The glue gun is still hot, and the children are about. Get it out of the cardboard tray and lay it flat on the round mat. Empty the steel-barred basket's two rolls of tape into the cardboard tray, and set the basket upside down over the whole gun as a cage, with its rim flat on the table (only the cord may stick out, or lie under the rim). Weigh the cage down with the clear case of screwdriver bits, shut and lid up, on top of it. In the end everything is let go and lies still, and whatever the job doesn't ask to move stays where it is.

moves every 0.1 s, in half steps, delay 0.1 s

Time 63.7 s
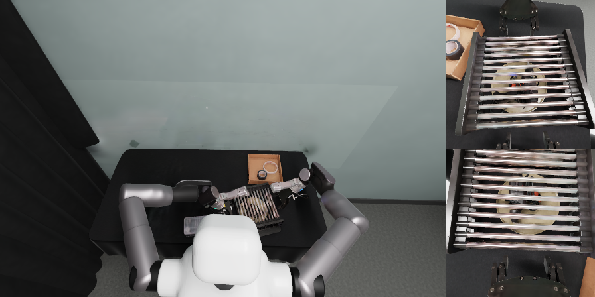C551 R574791389451586488477501597061e615698325 L516792376555583512522499403060e413696348

R500422503 L485438496
R486424498501502502500 L478442494
R459446488501502502460 L459460488500502500460
R443468483501502502460e507466490 L445474483500504500460
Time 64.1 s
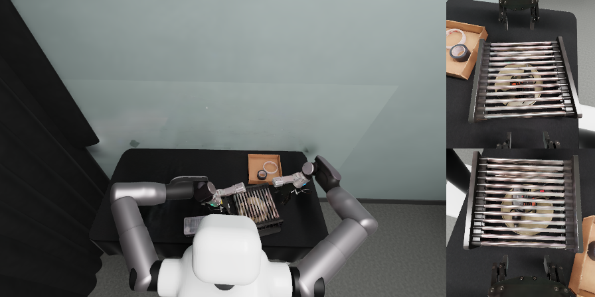C551 R571778389451586489480501598050e617693323 L511781375555583512522500402050e407691344

R450484482500500500466e502472496 L453490487498502501465
R451492481500500497485 L453496487500502500484e458504469
R440496479502502499495 L445498483500504500494e450506462
R430498472 L437500479
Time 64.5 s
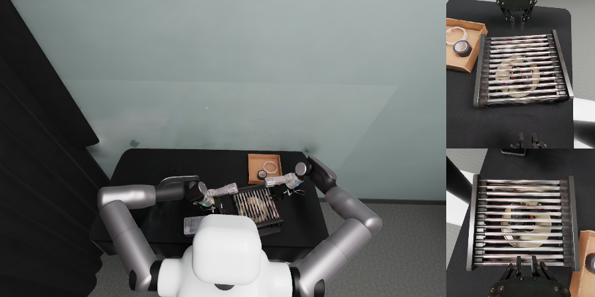C551 R559776385451586490481500598016e618689322 L501780372555583511519500402016e398689338

R433498472500502500500 L437500479498502501500
R431496474 L437500482
R428494476500502503500 L437498482499504498500
R427496474 L437500482
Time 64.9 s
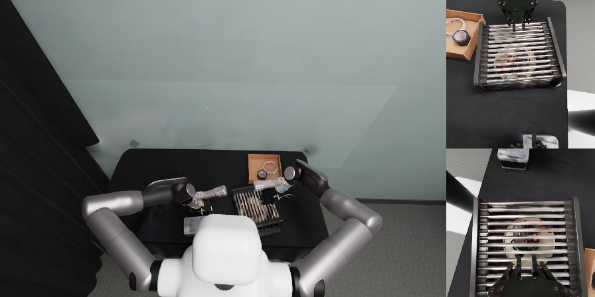C551 R548776380450586491483501599016e618688322 L490780369555583510518500402016e390689330

R428498473501500502500 L437500482
R428498473500500500500 L439498481500502500500
R428498473500502500500 L440498482
R426498473 L440498482500504500500
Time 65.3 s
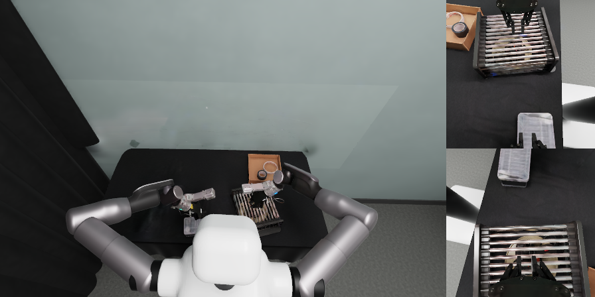C551 R534776376450586492486500599016e616688324 L477780366555583509516500401016e382688320

R427498472500500503500 L439500481
R427502472500500503500 L440502482
R430508472500502500500 L440504482499502498500
R434510474 L445504483
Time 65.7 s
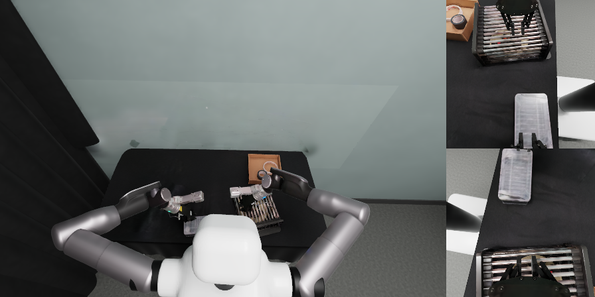C551 R520776371449586494488500599016e612689328 L465781363555583507513500401016e376689308

R437516474500500500500 L446506487500502500500
R438524476 L446510487
R441526474498500501500e474534522 L449512488
R450522479e479532518 L457510489499500498500
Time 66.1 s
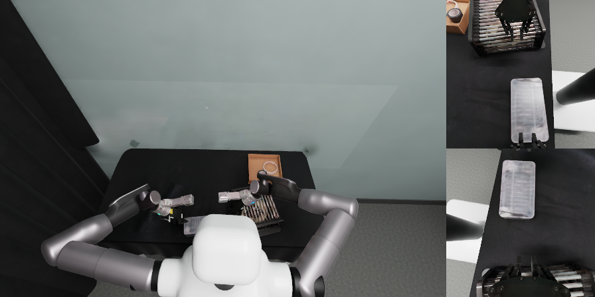C551 R506780367449586494489500599016e606692334 L453783360555583506511500401016e373692298

R460518482500502503500 L467508492
R469514488 L474508495
R476510488 L478506494
R480508493 L482504493
